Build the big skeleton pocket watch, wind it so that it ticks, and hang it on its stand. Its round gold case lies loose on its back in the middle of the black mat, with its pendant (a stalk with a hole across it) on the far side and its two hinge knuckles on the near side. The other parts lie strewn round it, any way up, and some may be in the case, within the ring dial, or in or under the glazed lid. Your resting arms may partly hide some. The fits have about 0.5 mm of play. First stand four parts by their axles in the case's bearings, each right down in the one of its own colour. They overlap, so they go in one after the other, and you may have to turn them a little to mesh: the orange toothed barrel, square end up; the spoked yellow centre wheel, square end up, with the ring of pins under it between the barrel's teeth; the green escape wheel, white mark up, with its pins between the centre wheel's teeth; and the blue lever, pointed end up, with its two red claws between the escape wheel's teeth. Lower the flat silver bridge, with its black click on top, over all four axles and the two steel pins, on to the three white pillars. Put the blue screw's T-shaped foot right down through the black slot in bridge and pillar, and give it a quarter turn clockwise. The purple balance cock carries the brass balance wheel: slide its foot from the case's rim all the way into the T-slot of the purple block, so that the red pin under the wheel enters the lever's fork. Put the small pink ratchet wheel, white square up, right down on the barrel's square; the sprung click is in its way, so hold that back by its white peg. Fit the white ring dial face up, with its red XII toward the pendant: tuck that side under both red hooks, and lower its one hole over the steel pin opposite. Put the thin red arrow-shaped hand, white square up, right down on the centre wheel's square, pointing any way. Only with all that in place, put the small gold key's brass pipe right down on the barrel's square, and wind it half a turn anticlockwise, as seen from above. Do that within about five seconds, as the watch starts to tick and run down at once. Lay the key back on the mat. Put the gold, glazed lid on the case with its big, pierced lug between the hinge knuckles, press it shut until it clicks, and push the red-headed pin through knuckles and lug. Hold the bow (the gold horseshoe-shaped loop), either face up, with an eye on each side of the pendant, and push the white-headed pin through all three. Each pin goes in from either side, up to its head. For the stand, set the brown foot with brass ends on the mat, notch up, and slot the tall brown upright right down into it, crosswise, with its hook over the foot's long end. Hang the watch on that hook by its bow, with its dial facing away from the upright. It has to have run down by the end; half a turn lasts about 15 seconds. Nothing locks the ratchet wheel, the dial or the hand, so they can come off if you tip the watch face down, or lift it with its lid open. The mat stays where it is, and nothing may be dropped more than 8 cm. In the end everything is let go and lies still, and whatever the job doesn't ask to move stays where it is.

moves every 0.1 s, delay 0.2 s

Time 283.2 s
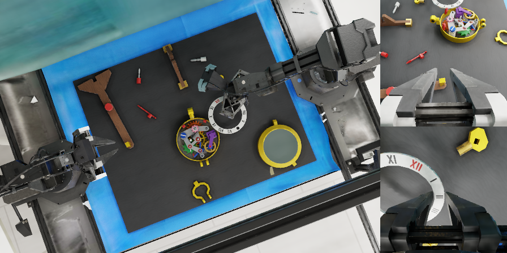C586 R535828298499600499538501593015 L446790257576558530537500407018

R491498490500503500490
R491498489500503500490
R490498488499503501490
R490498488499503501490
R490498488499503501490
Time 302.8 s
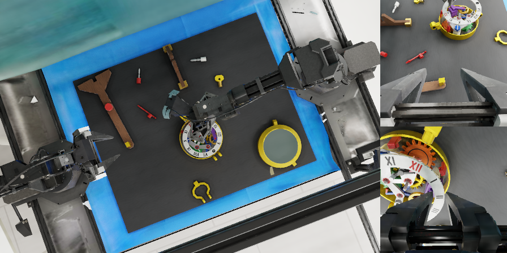C586 R514820278511599497531499595015 L446790257576558530537499407050

R502505501500500498490
R504511501
R504515501
R503518501
R500513500
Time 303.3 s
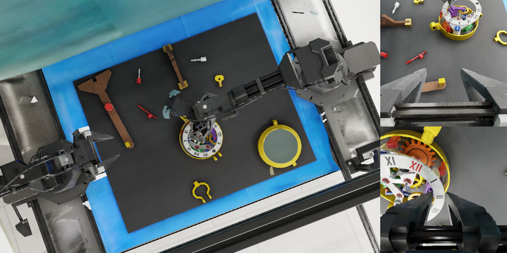C586 R514821278511599497531499595015 L446790257576558530537499407050

R499510499
R500510500
R500509500
R500509499
R500509499
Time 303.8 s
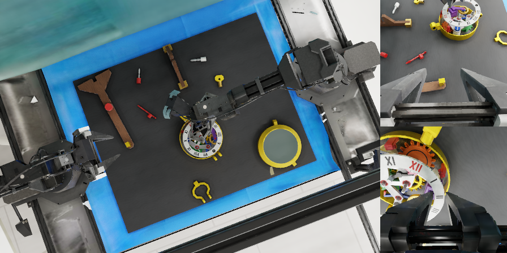C586 R514822278511599497531499595015 L446790257576558530537499407050

R500509500
R499506500
R499503500
hold
hold
hold
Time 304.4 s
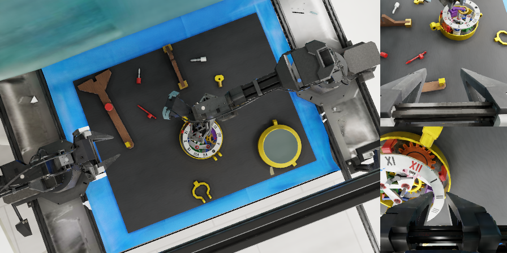C586 R514824278512599498531498595015 L446790257576558530537499407050

hold
R498500502500500501490
R497501503
R497501502
R498500503
R498500502
R498500503
R498501503
R498503503
R498503502
R498505503
